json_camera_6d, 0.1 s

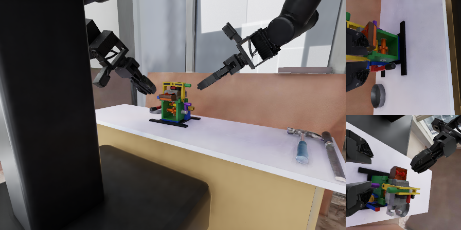R 110 -110 686, -77 48 43, 36 -23 90, 35. L -97 -99 752, 56 57 61, -72 -4 69, 12. Camera 231, 0 -97 -25
{"right": {"position": [0.110, -0.110, 0.686], "rotation": [-0.532, -0.846, -0.005, 0.360, -0.231, 0.904], "gripper": 0.035}, "left": {"position": [-0.097, -0.099, 0.752], "rotation": [-0.416, 0.822, -0.389, -0.719, -0.036, 0.694], "gripper": 0.012}}

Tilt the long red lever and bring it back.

{"right": {"position": [0.110, -0.110, 0.686], "rotation": [-0.533, -0.846, -0.005, 0.360, -0.231, 0.904], "gripper": 0.036}, "left": {"position": [-0.101, -0.082, 0.755], "rotation": [-0.396, 0.819, -0.415, -0.781, -0.063, 0.621], "gripper": 0.012}}
